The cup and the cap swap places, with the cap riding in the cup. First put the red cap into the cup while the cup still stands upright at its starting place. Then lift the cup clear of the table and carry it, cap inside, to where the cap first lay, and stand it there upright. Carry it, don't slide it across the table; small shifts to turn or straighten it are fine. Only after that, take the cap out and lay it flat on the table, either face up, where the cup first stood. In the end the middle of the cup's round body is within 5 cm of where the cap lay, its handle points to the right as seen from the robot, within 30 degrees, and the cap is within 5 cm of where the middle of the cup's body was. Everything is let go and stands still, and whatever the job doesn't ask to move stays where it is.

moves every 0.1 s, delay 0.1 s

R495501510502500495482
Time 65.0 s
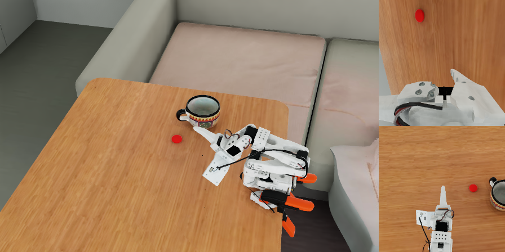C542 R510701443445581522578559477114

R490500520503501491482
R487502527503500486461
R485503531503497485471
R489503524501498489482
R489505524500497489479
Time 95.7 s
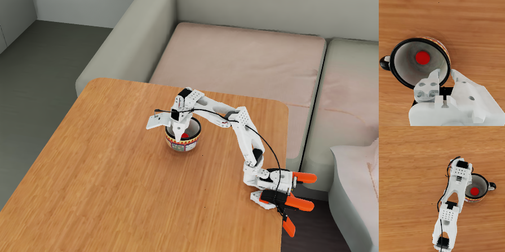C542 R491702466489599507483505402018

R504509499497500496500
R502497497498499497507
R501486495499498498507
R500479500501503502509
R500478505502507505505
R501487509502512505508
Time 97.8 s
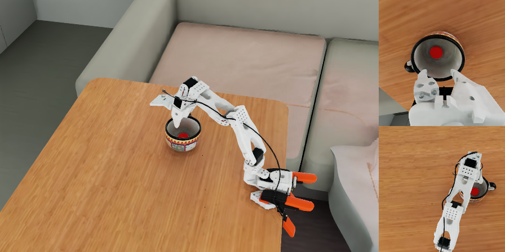C542 R492696474481597515447503415040

hold
R502511501497505498500
R504521501494510496500
R503525500494509495500
R502521500496506496500
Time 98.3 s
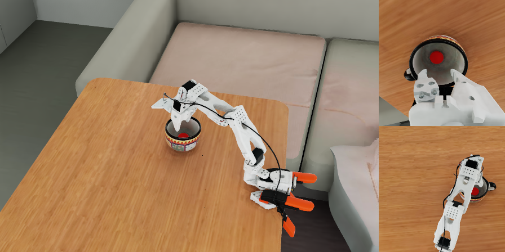C542 R493703475486598511438500421040

R502517500496503496500
R501514501497502497500
R500511501
R500507501
R500507501499500499500
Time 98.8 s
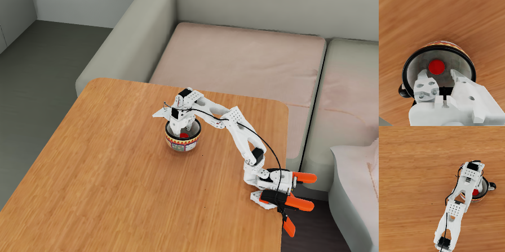C542 R493710475491599507435500424040

R500505500
R500505501
R499505501
R500506500
R500503500500500499495
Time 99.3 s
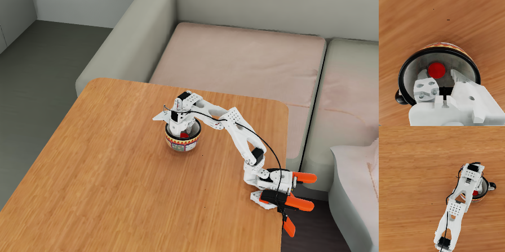C542 R493713476492599507435500424040

R501501500499500499495
hold
hold
hold
hold
R501500499500500499483
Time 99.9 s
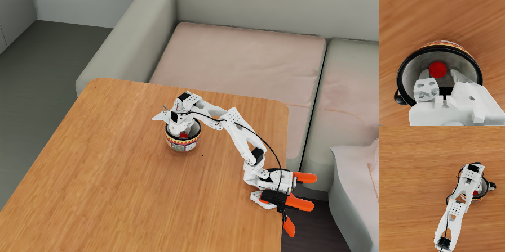C542 R493713476491599507435500424037

R500500499500500500483
R500500500500500500489
R500500500500500500492
R499500500500500500492
R500499500500500500492
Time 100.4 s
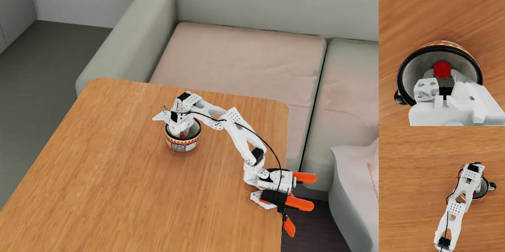C542 R493713476491599507435500424029

hold
hold
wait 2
R499495501501500502490
R497488502503500503490
R498479501504500504490
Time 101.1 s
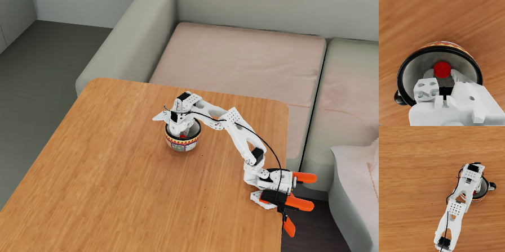C542 R493713476493600506435500424029

R499472500504500505490
R499461500507500508490
R501457499508500509490
R504464502506507508490
R508476506503514507490
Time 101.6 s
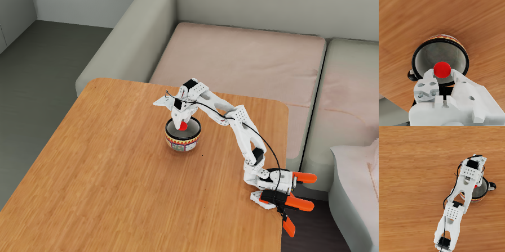C542 R494698475484598513434499425029

R509487510501517505490
R509492510500518504490
R509497510499518503490
R509499510498518503490
R509500510499518503490
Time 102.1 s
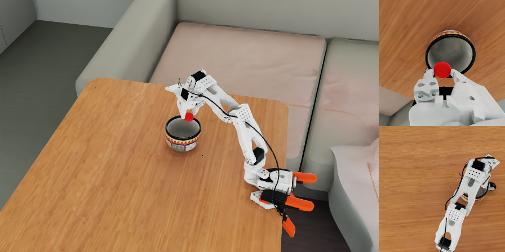C542 R499694480483597518412493452029

R509500509499518503490
R509499510499519504490
R509501509499518503490
R509503509499518503490
R509502510499518503490
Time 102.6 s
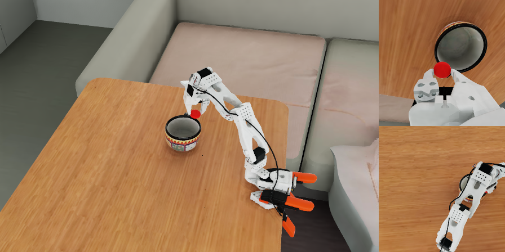C542 R504695484485597519402487485029

R510504511499518503490
R509506510498518503490
R509508510498518503490
R509511510498518502490
R509514511498518502490
